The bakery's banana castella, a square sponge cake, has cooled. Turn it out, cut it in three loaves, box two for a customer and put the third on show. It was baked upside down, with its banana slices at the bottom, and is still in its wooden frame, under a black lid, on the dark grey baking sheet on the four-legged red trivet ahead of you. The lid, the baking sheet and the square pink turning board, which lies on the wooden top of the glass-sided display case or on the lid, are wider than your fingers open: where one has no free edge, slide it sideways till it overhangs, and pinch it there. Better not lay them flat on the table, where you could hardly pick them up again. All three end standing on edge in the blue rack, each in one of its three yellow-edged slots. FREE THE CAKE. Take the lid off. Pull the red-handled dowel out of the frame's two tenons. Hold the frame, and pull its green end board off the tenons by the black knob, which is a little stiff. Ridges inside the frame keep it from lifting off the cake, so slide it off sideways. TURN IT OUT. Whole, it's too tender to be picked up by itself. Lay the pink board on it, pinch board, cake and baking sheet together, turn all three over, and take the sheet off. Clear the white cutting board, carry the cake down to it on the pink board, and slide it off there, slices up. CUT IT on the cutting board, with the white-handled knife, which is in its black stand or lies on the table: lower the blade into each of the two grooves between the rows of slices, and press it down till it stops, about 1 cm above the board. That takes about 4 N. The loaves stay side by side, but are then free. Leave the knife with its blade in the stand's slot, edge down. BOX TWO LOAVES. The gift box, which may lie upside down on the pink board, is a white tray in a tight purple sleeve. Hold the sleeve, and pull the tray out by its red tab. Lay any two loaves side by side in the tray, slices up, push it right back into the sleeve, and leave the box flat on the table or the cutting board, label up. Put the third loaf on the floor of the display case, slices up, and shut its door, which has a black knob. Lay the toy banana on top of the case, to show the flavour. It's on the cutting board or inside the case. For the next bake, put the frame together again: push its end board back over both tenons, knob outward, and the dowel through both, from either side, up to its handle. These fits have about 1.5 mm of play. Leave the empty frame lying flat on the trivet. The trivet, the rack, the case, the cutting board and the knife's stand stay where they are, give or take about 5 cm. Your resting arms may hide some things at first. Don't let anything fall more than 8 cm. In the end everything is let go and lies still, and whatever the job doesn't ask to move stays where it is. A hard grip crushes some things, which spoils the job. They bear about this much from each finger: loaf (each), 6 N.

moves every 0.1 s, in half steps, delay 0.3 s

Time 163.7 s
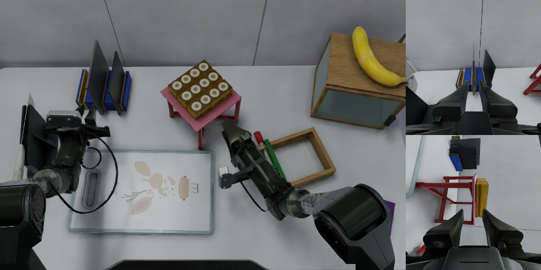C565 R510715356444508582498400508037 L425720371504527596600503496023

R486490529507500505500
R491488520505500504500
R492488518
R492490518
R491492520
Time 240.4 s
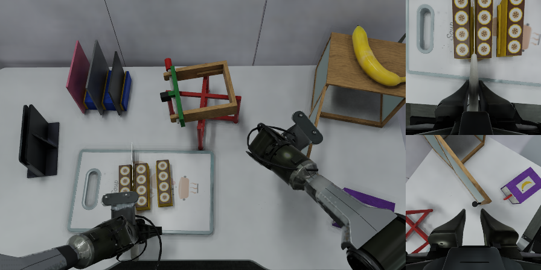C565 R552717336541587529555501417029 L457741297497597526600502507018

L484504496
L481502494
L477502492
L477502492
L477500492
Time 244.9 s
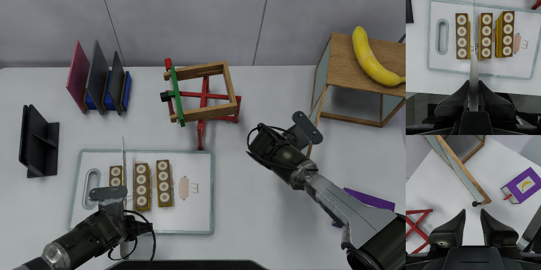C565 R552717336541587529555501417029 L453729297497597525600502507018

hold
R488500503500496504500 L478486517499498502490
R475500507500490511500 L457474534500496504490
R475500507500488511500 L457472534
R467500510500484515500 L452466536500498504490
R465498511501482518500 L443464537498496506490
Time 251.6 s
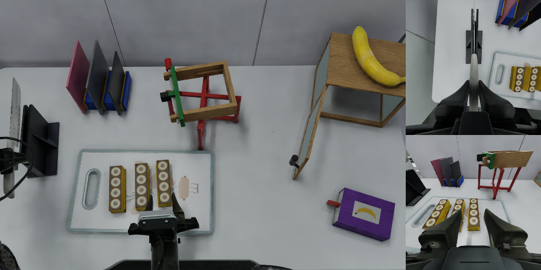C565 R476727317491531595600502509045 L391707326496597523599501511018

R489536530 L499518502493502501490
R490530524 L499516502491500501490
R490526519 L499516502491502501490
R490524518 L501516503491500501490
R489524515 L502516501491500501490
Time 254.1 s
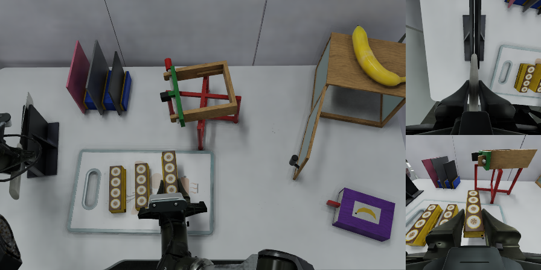C565 R482728326491531595600502509033 L390717328498600507600501509018

R573452512
R575454512505502498500
R574454514
R573456513
R574456516505504498500
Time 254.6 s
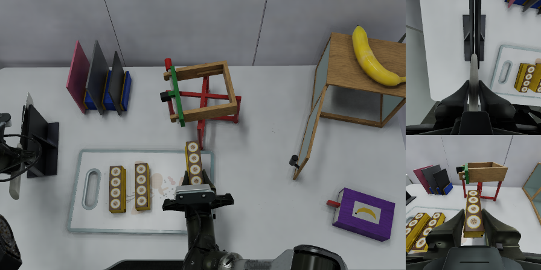C565 R497718329492529595600501508033 L390717328498600506600501509018

R575456519505504498500
R575458519503504497500
R575460523503504497500
R576462526504504495500
R575466528504504495500
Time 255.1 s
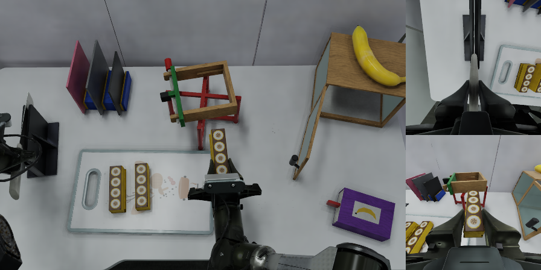C565 R511709333494527596600501505033 L390717328498600506600501509018

R577468528506504496500
R576472530506504496500
R574474529506504496500
R576478530506504496500
R579480529508504497500
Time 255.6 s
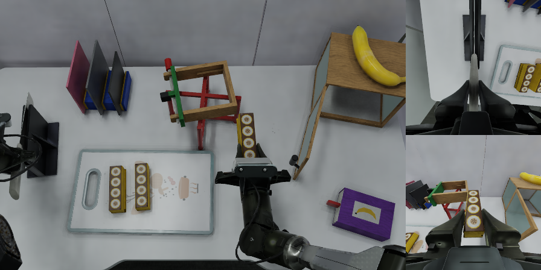C565 R527702339498524597600501501033 L390717328498600506600501509018

R577482528508504497500
R579484525507504499500
R580486525507506499500
R579488523506506501500
R581490519504506500500
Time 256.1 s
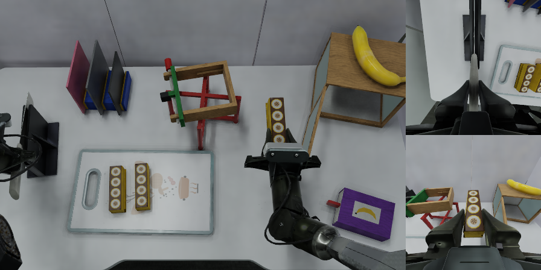C565 R541698345502521598600499498033 L390717328498600506600501509018

R583494516504506500500
R580496512503506499500
R579504508501506503500
R579512503499506502500
R567514500497506503500
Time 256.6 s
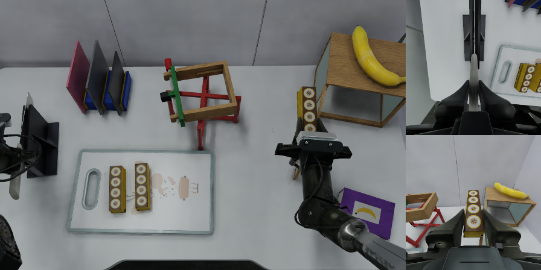C565 R560696351508517598600500492033 L390717328498600506600501509018

R564526499495504502500
R564536497495504502500
R558540496494504504500
R552554496492504503500
R551562498492504503500
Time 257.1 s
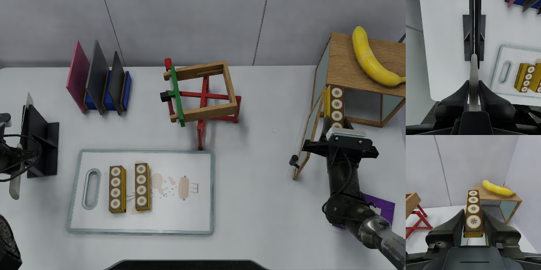C565 R576699353512520597599501487033 L390717328498600506600501509018

R548564499493504501500
R543564501495504502500
R540566504496504500500
R538566503497504501500
R533566505497504501500
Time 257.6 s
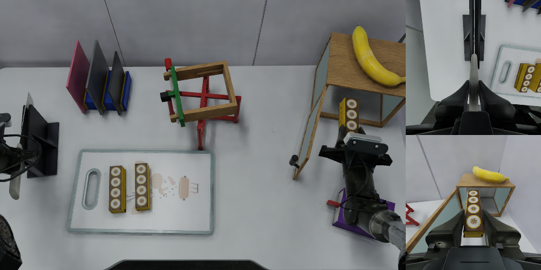C565 R588712353515528595599502484033 L390717328498600506600501509018

R528562505500504500500
R523552508502504501500
R520536509504504500500
R517524512505504498500
R513516510505504498500
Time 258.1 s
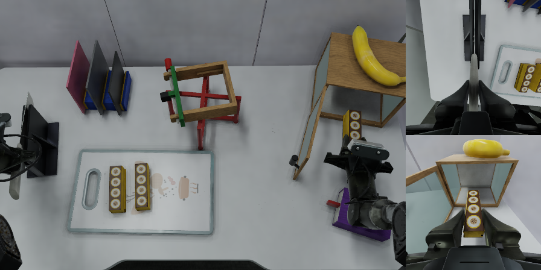C565 R595728353517534593598502481033 L390717328498600506600501509018

R511512509505502498500
R511508509505502498500
R509506508507502499500
R508504508507502499500
R508504508507502499500
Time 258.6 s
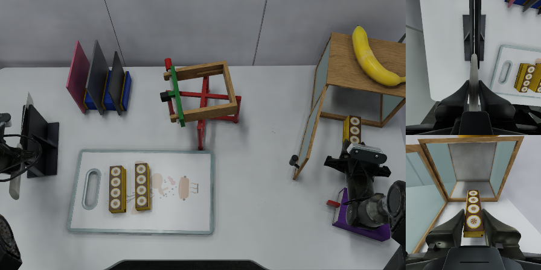C565 R597736354519535592598502479033 L390717328498600506600501509018

R508502508505502498500
R508498508505502498500
R506492507505502498500
R505490504507502499500
R505490504507502499500
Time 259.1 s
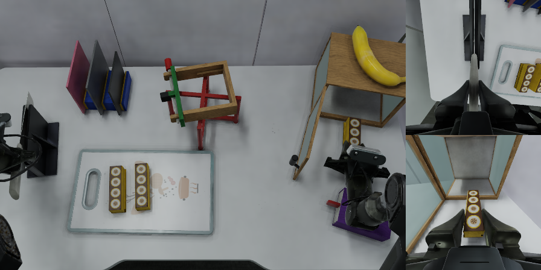C565 R598739354519535591598502479033 L390717328498600506600501509018

R503490503505502498500
R503490503
R503490503
R503492503
R502494501
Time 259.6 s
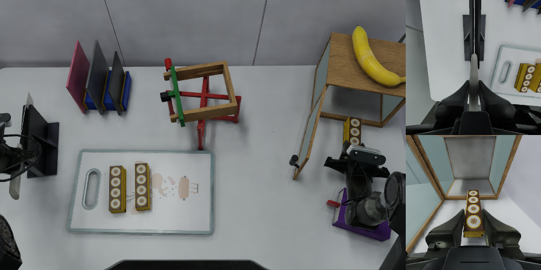C565 R598739355519535592598502478033 L390717328498600506600501509018

R502496501
hold
hold
hold
hold
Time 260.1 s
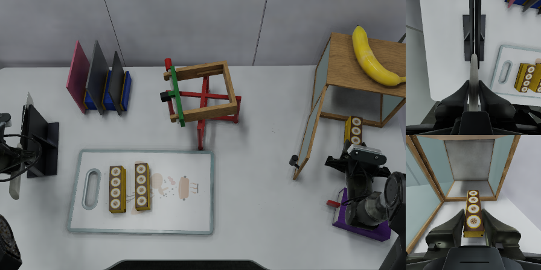C565 R599739355520533592597502478033 L390717328498600506600501509018

R501498522503500499500 L501500498500500500525
R503500545 L501500498500500500525
R505502561503500499500 L500500500500500500519
R503512564
R505516565 L501482498506500502500
R506518568496500500500 L501462498511500505500
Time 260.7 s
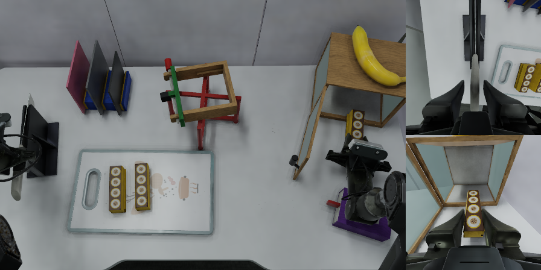C565 R600736360521530593597503477033 L390717328498600507600501509040

R507516570 L501450498515500506500
R507516570 L500452496515500506500
R507516566494498499500 L500470496509500504500
R506516561492498499500 L502488496
R506520546492498499500 L502500494
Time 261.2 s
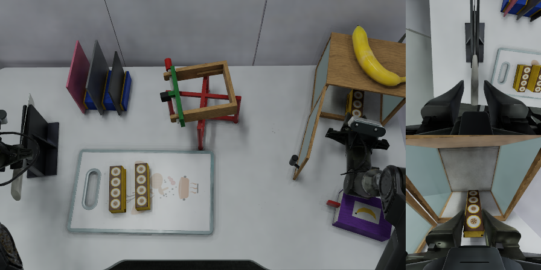C565 R602736374522528594597503476033 L390712328495599512600504509041

R505522535494498499500 L502504494
R504526521494500499500 L502504494
R502528516494500499500 L502504494
R503522508494500498500 L502504496
R501518503 L502504496
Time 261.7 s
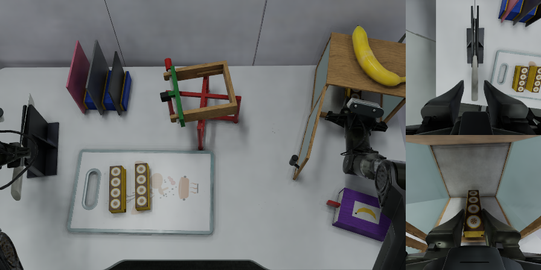C565 R603737387521528594597503477033 L390707328493598516599505509041

R500514500
R501512498
R501510498496498500514
R501512498496498500514
R498510499496498500507
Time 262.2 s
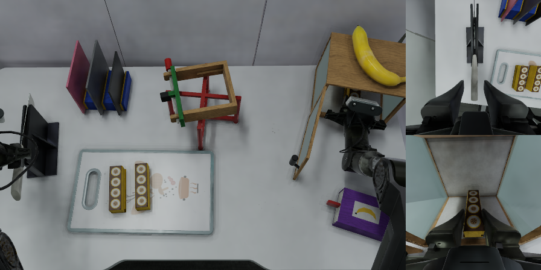C565 R604739389522529593597502477033 L391708328493599516599505509041

R499510497
R499508497
R501504498
hold
hold
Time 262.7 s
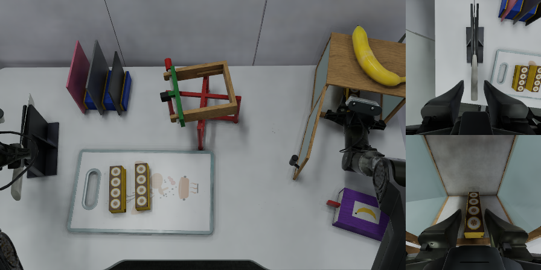C565 R603740389521530593597502477046 L391708328494599516599505509041

R493500471
R487498443
R482492420
R480482415
R485480444
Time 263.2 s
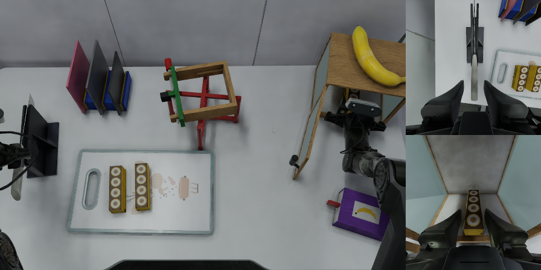C565 R603741386521532592597502477046 L391708328494599516599505509041

R485476459503500503500
R484472465501498507500
R483458473496496516494
R481448483490494524494
R477436488482494532490
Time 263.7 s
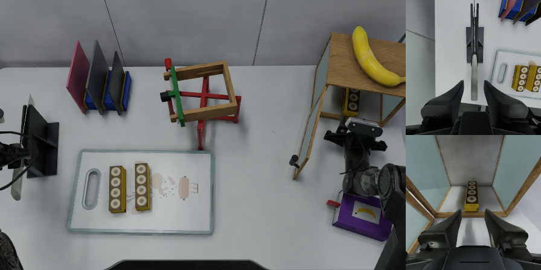C565 R601740373521533592597502477046 L391708328494599516599505509041

R476428485476496536492
R469424485473500534489
R465420485474504530492
R469438485480504522500
R461442484479506519490
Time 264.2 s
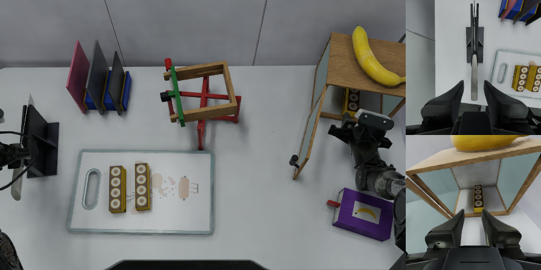C565 R597728370511545589596518479032 L391708328494599516599505509041

R453440482477508518490
R451436482478510517495
R442436478478512517493
R437442475475514518493
R444452478479512513500
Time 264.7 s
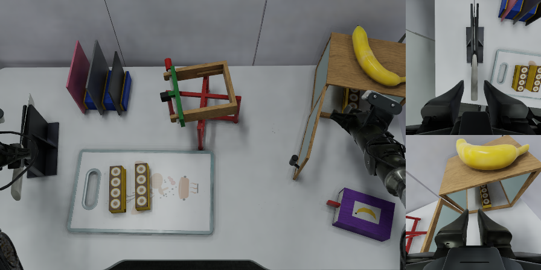C565 R590715367507560580591528471017 L391708328494599516599505509041

R438462478478514510489
R428470476477516508489
R430474477478516506500
R428482476477520503500
R424494474476524501500
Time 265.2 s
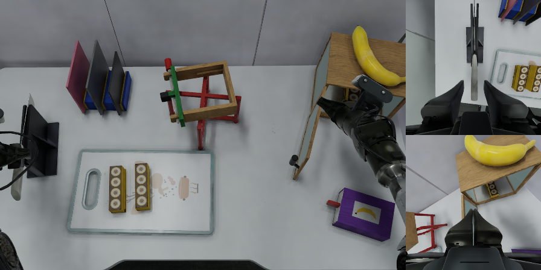C565 R578706363507572569586531458000 L391708328494599516599505509041

R438502476480520500500
R442514473480524496500
R443526469479526493500
R447540467475532492500
R456550462476532490500
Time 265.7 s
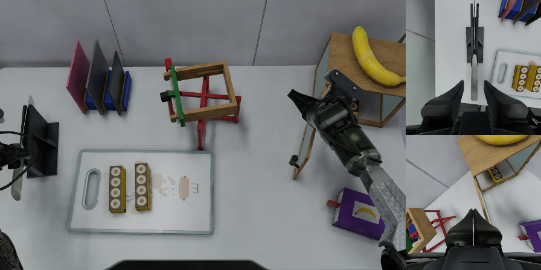C565 R563702359514582556578525443000 L391708328494599516599505509041

R475556461477532488500
R490558461478530486500
R513546464483526488500
R527536468487520490500
R547522470492510494500
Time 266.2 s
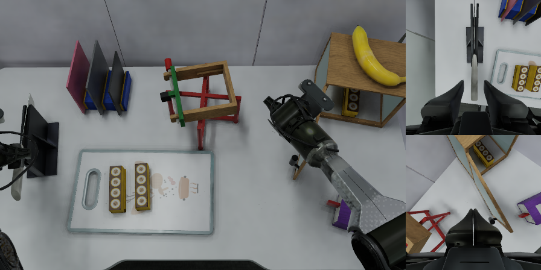C565 R554712352529588538566510426000 L391708328494599516599505509041

R563516468493502495500
R578508470495488496500
R581500478499476497500
R585500484501466498500
R587500489501462498500
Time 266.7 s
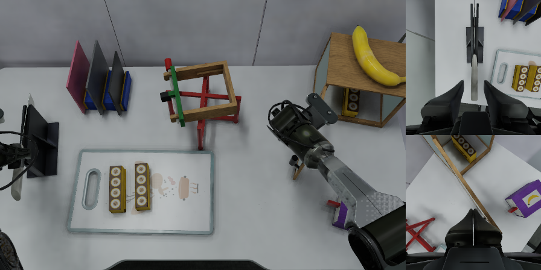C565 R562718346537589527559501419000 L391708328494599516599505509041

R561500494501470498500
R560500502501470498500
R566500504500466500500
R552500505500472500500
R556500511500470500500
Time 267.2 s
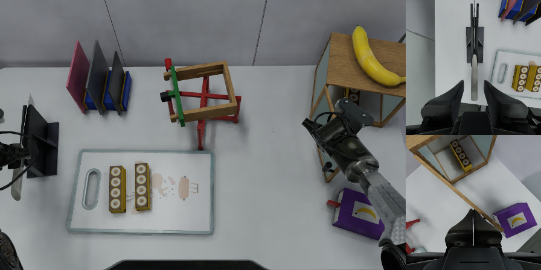C565 R578718344532588534574500432000 L391708328494599516599505509041

R559500519500468500500
R548500516500472500500
R548498525502470501500
R553498538502468501500
R542496535502474501500
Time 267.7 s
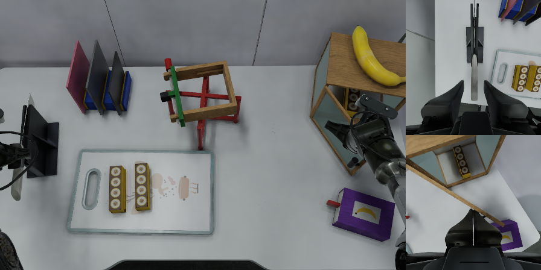C565 R592718346525589539586499449000 L391708328494599516599505509041

R541496541502474501500
R543496551504470502500
R542496555504470502500
R535496550504472502500
R523496542502478501500
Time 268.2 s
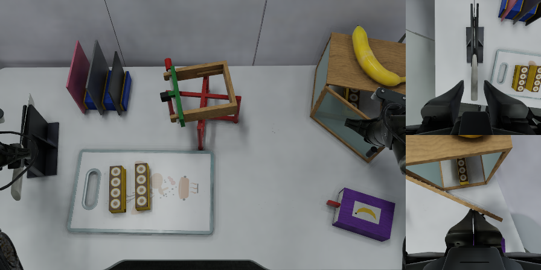C565 R602718352517589542594499465000 L391708328494599516599505509041

R517498536502480501500
R513498531502484501500
R511498531501484503500
R507498529499486502500
R504498526499488502500
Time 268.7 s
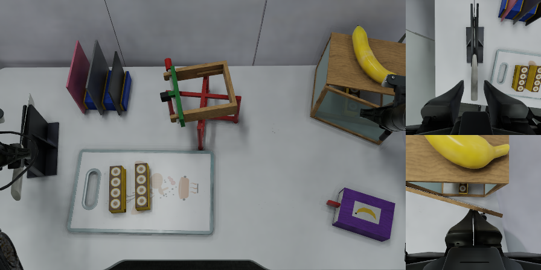C565 R609718362509588546598499482000 L391708328494599516599505509041

R504498521501490503500
R500498515501494503500
R498498514501494503500
R500498515501494503500
R499496517501492503500
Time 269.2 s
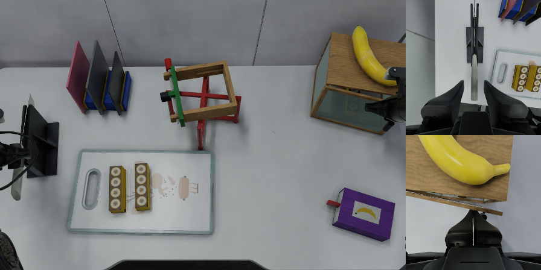C565 R611718367505589546600499491000 L391708328494599516599505509041

R501496518501492503500
R499496513
R497498507
R494498504
R494498504
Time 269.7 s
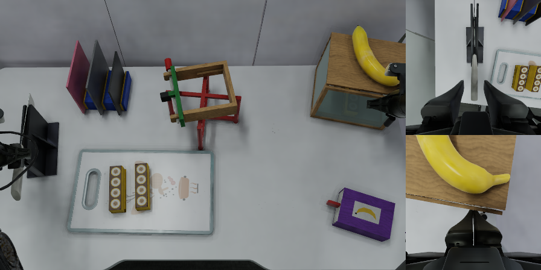C565 R612718370503589546600499495000 L391708328494599516599505509041

R496496505
R496496505
R496496505
R497498503
R498498504
R498498504
